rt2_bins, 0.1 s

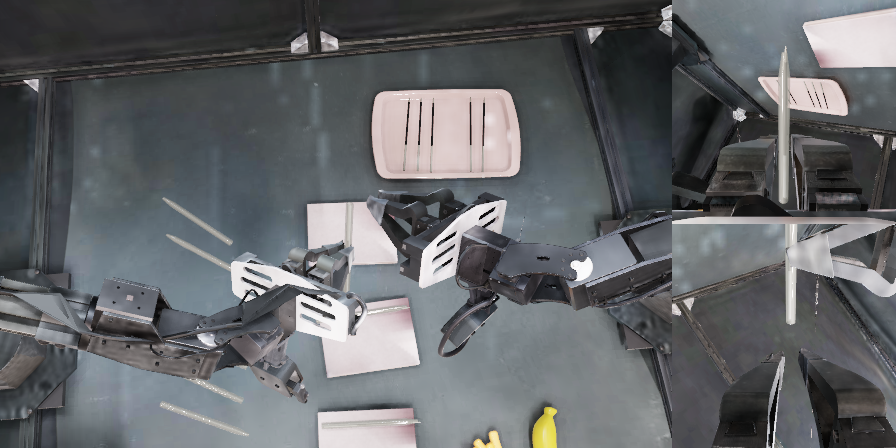R 60 -49 274, 55 71 -44, -46 70 55, 9. L 27 -6 208, 52 -61 -60, 49 79 -37, 7. Camera -184 14 937, 32 -2 -95, -10 -100 -1

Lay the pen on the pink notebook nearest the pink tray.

0 128 128 128 128 128 128 218 128 128 128 128 128 128 255
